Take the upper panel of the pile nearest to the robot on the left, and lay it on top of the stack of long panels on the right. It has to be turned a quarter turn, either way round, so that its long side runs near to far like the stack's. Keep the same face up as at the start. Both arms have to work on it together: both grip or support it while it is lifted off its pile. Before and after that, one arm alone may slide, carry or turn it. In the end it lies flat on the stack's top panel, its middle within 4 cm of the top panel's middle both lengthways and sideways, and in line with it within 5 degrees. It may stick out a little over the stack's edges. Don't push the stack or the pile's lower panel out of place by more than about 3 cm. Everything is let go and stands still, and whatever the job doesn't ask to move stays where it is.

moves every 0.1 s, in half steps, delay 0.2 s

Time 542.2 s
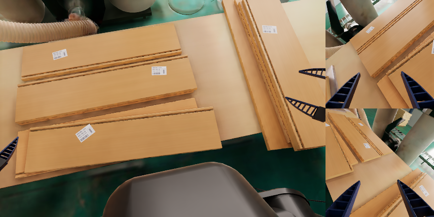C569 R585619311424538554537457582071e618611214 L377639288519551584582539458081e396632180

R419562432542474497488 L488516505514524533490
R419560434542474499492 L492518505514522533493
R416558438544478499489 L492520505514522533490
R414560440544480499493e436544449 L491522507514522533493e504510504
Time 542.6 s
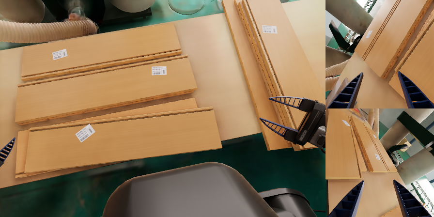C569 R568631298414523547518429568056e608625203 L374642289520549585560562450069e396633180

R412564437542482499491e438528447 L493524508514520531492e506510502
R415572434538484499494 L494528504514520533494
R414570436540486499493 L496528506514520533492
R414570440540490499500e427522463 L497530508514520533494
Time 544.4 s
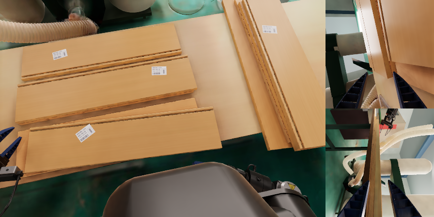C569 R525668267406500534500400500037e576639185 L373658292525541588489591460052e401642185

Re540480501 L516522505
R496504494 L524514502
L532506498
Re538480505 L541502489500506500500
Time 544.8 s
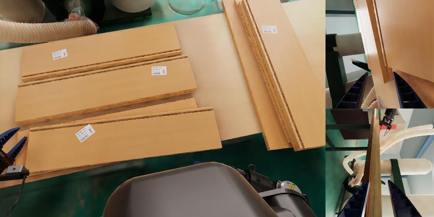C569 R525668266406501533500400501037e580637185 L376661293525541588489591460052e404644184

Re550474506 L547502483500512500500
R498504494 L558500478500518500500
L564500475500522500500
R500498500e534482506 L574502469500520498500
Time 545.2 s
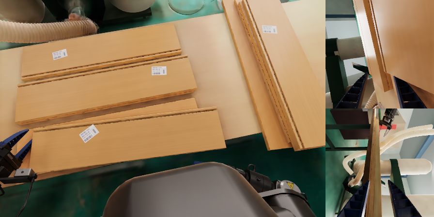C569 R525668267406500534500400500037e585635186 L385661290530541586486591461052e407645181

Re537480509 L581502466500518498500
R498502496 L585502466500520500500e519490461
L581500468500520500500e515484463
L570502471498520498500
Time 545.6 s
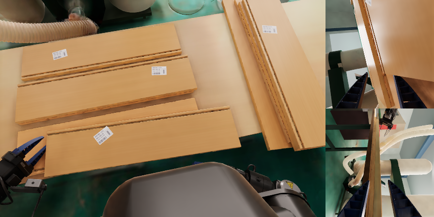C569 R525668266406500533500400500037e588633186 L400661283542541581481591464052e410645177

Re525488508 L562502478498520498500
Re525488508 L549502482500518500500
L542500481500518500500e487478485
L522500470500510498500e496472472
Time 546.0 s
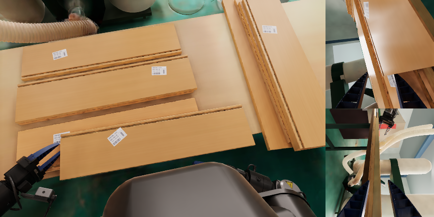C569 R525668266406500534500400500037e589632186 L412662279552541575476591467052e412642172

L509504457502504496500
L502504442504500494500
R500500502 L497504436507496492500e535480454
Re516492507 L493504435509496491494e533476454
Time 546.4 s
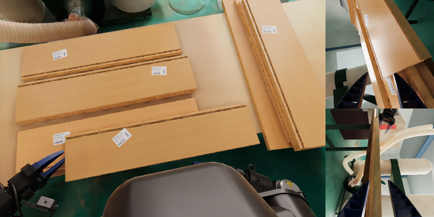C569 R525668267406500534500400500037e591631187 L415661270557538573476592470052e414639167

Re518492507 L493508435509496491494
L492508449513496489493
L493508461515494487495e519492483
L494516471521492484492e517500491
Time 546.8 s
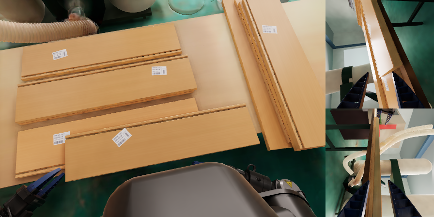C569 R525668267406500534500400500037e592630188 L415662258558528576483596478046e421637160

L496530472524490480493
L497528482524490480493
L497522490521492484495
L498512496513496491500e488496501
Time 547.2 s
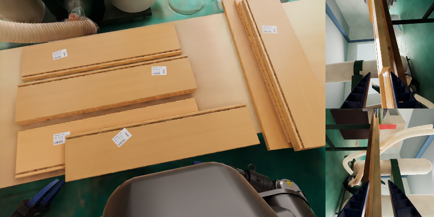C569 R525668267406500534500400500037e593630188 L413666252555507583495600494038e424639160

L500504502504498496500e477476488
Re510496505 L502504498
Re510496505
hold
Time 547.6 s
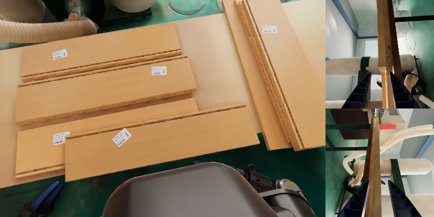C569 R525668267406500534500400500037e593630188 L413668252554500584500600500037e424640161

hold
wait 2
R485500513500504500500 L506500504
R470502526500506500500 L513500509
R451498535502512502500 L527502518
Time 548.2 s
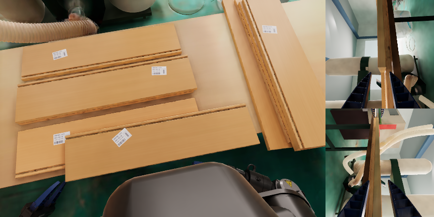C569 R524669268406501535499400501037e593630188 L413668252554500584499600500037e424639161

R443496542502516502500 L536502525e499486488
R443494536502520502500 L540500525e497484488
R450492528502524502500 L542502523
R460494519500522502500 L531500520
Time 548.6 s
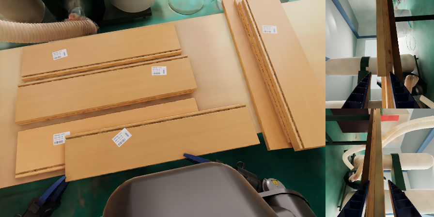C569 R514669275411501545499400500037e586633186 L420668257553501585499600500037e425639160

R469496514500520502500 L523500514
R483498507500512502463 L512500507500500498463
R494498502500504502463 L506500502500500498463
R500498502500500500478e508498503 L502500500500500500478e494494498
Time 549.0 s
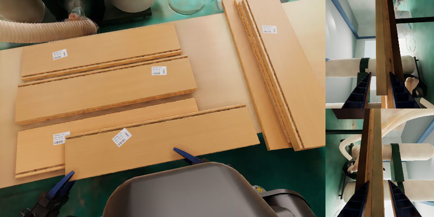C569 R508669278418500557500400500023e578634181 L424668260554500584500600500023e426638159

R500496502500500500483e510498503 L500498500500500500482e494494498
R500496502500500500483 L500498500500500500482
R500496502502500500483 L500498500500500500482
hold
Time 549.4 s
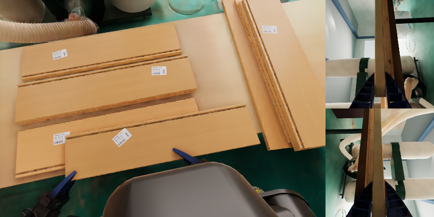C569 R508669278418501557500400501018e578634181 L424668260554501584500600499018e426638159

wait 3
R500490500 L500490500
R500482500 L500482500
R500460504 L500462504
R499444508e532476498 L501446508
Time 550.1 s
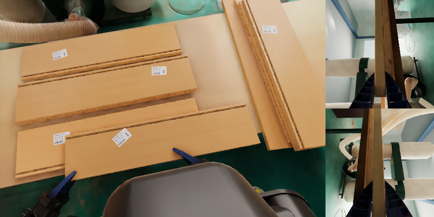C569 R508668278418501557500400500018e579633181 L424667260553501584500600499018e426636158

R503430516e540476503 L503432516
R501424516 L506426523
R507436521 L512438525
R508452523 L516454527
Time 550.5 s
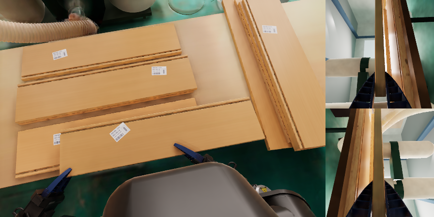C569 R509655282418501557500400501018e585629182 L425655263553501585500600499018e425633155

R505474514 L509478517
R498484504 L504492504
R496488498
R496488498
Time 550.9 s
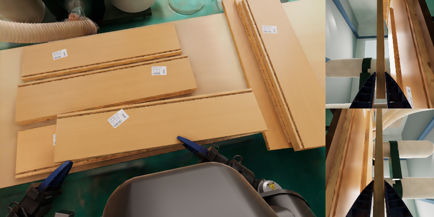C569 R511651285418502557499400501018e590628183 L427649267553501584500600499018e423631155

R496488498
R496488498
R496490498
R496494498
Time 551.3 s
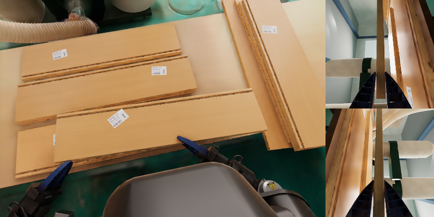C569 R511650285418501557499400500019e590628183 L427649267553500585500600500018e423631155

R496496498
R496496498
R498496498
R498496498
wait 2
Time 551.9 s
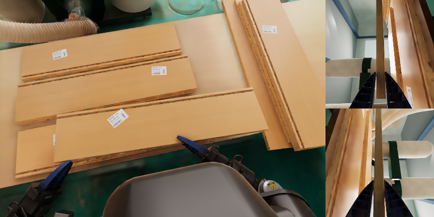C569 R510650285418501557499400500019e589628183 L426649267553501585500600499018e423631155

hold
R500504494 L502506496
R501508490 L503510490
R505520484 L507516482
R507528480 L512522477
R510532479 L512528477
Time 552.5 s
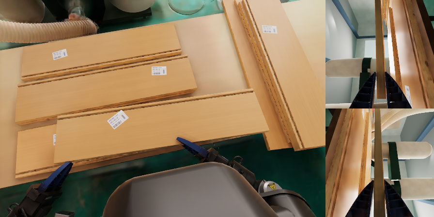C569 R510650283418500557500400499020e588627182 L426650265553501585499600499018e425631154

R510532479 L512528477
R510538477 L512530475
R510540477 L512534475
R509542481 L512536477
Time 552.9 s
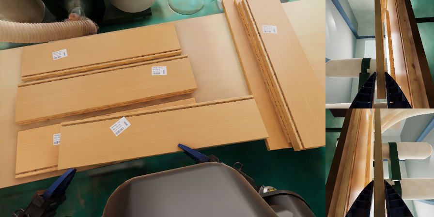C569 R512656278417500556499400499020e584627179 L428656260553501585499600499018e428632154

R507542482 L509534481
R505538490 L507530490
R502534496 L504526496
R502528500 L504522498
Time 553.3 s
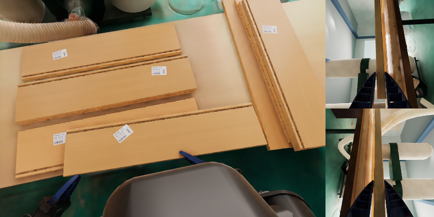C569 R513663275417500556499400500020e581628178 L429664256553502585499600499018e430633154

R502528500 L504520498
R500522500e509508509 L504516500
R500520500e511504509 L502514500
R500516498496500500517 L502510498498500498517e490496499
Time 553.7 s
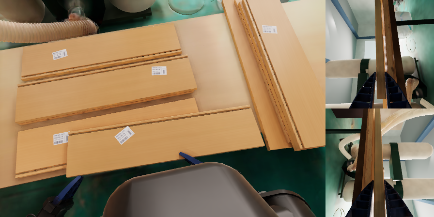C569 R513667275418499557500400499019e580629179 L429667256554500584499600500018e430635155

R500512498496500500517 L502508498498500500517e490494499
R500512498498500498513 L500506498498500500514
R504516500 L496502502
R506516500
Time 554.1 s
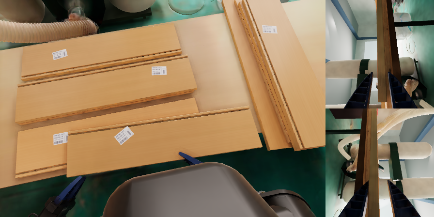C569 R513667274417498556501400499036e581630180 L430668256554501584499600499032e429635155

R506516500
R506516500
R506516500
R504514500
R502508500
R502504500
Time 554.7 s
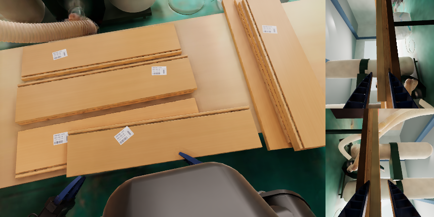C569 R513668274418500557500400500036e582630180 L430668256554501584499600499033e429635155

R502504500
hold
hold
hold
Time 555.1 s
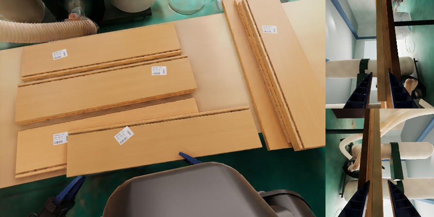C569 R513669274418500557500400500036e582630180 L430668256554501584499600499033e429635155

hold
R496500504 L498500506
R491500507500502500500 L493500514500502500500
R485496513500504502500 L488500521500504500500
R481494517500506502500 L486498529500506500500
R481494515 L488498525
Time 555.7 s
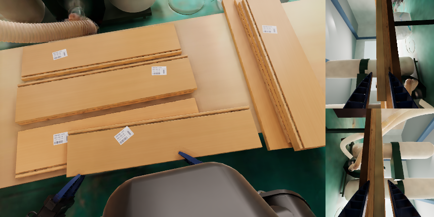C569 R512669276418501558499400500036e581631180 L428668259555501584500600499033e427636157

R485494511 L493498520502504500500
R491494507500502502464 L497500510500502500467
R496494504500502502464 L500500502500502500467e488494501
R498496500500500502479e508498503 L502500498500502500480e490494499
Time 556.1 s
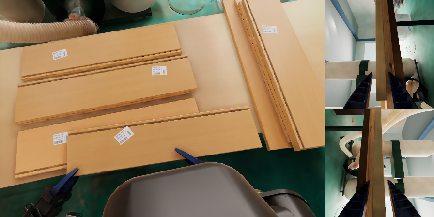C569 R510669278420501560499400500021e580632180 L426668263557501582500600499020e423638160

R498496500500500502483e508498503 L502498498500502500483
R498496500500500500483 L502498498500500500482
R498496500502500500483 L502498498500500500482
hold
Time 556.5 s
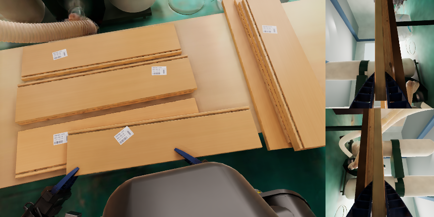C569 R509669278420501560500400501018e580632181 L426668263557501582500600499018e421637160

hold
hold
hold
R498490500 L502492500
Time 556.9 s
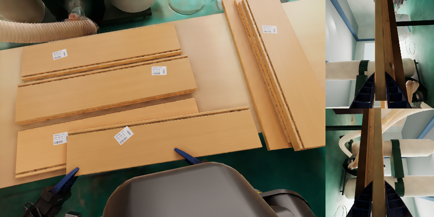C569 R509669278420501560499400500018e580632180 L426668263557501582500600499018e422637160

R498482500 L502484500
R498460504 L502460504
R499442508 L501442508
R501428516 L505430516
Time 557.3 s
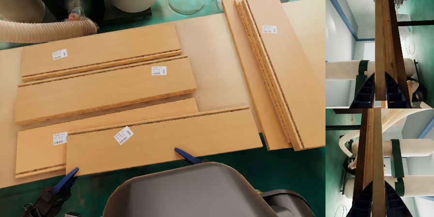C569 R510666279420501560499400501018e582630180 L426665263556502583500600498018e421635159

R505422520 L508426523
R508432525 L512436527
R510448527 L514452529
R505472516 L509474517
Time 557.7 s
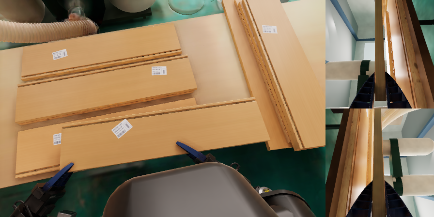C569 R511653283420501560500400501018e587626181 L428652267557501582500600498018e420631156

R500486504 L502488506
R498492500 L500494502
R498492500 L500494502
R498492500 L500496502
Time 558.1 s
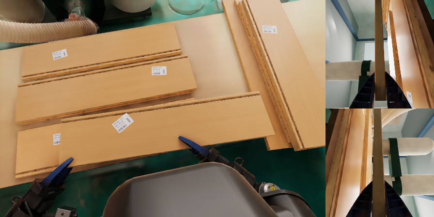C569 R512650285420501560500400501018e590626182 L429650269557501582500600499018e419630156

R498492500 L500496502
R498494500 L500496502
R498496500
R498496500
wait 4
L502500500500500500537
L502500500500500500537
L498502500500500500530
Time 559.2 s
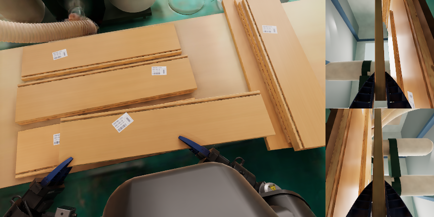C569 R512650285420501560499400500018e590626183 L429649269557500582500600500025e418630156

L496506500500500500511
L496506500
hold
hold
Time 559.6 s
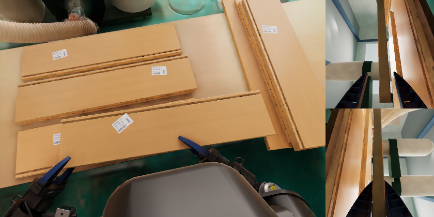C569 R512650285420501560499400500018e591626183 L429649269557500582500600500053e418630157

hold
R507498509498504502490 L493502489
R517496519498506500490 L486500479
R535496541498514500490 L471500464
R550498554498520498490 L461500451
R565498567498526498490 L462502449
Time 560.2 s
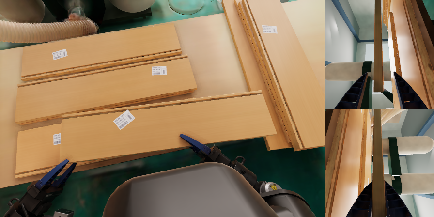C569 R515649289423501563501400502018e591626183 L426649265558500581500600500053e419629156

R573496574498530498490 L465500455
R579496576498534498490 L474500468
R579498574498534498490 L484500479
R579496572498536500490 L493500489
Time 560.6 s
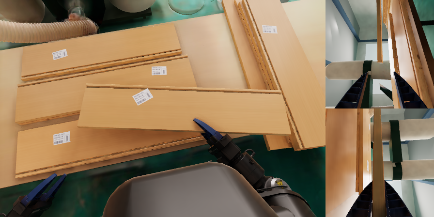C569 R529648303438503578501400504018e590629184 L420649256557500582500600500053e420626154

R581496570498538498490 L496498498
R583496566500540498490
R582494564500540498490
R582494564500540498490 Le490484497
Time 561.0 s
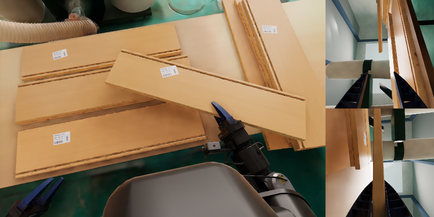C569 R545649317461505592503400507018e589633188 L419649255557500582500600500053e420625153

R580494560502540498490 Le488482497
R580494558502542496490
R588498559500548496490e497548562
R588496559502548496490e493552574
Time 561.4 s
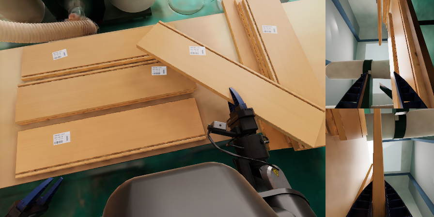C569 R561648329490506599506400506018e586641195 L419649255557500582500600500053e419624153

R582490558502546494490
R584490556502548494490
R590490555504550494490 Le490486497
R587490550504546494490 Le490484497
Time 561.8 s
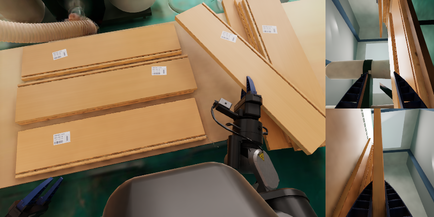C569 R578650341525507597508400506018e581652210 L419649255557500582500600500053e418624153

R585494544502546494490e485522599
R574498535502538494490e503510590
R560492530503530490490
R543492521503522490490
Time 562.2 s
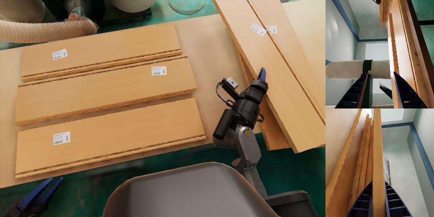C569 R594652349553507585509400503018e574659227 L419649255557500582500600500053e417622153

R539498509501518492490e513496539
R526504502500510494490e526490522
R516500501501504492490
R514502499501504492490 Le492486497
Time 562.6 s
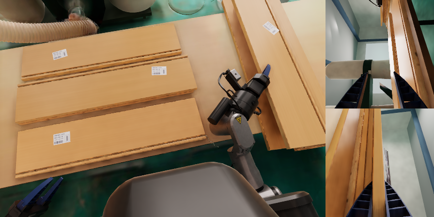C569 R598653353560506579509400501018e574659235 L419649255557500582500600500053e417622153

R514502497500504494490 Le492486497
R514500497500504494490e518494505
R514500497500504496490e518494505
R514498497498504494490
